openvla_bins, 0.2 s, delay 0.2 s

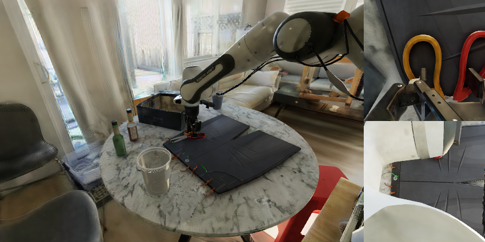R 54 64 944, 4 89 45, 47 38 -79, 58. Camera 515, -3 -89 -45

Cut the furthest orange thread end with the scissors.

128 128 128 128 128 128 166
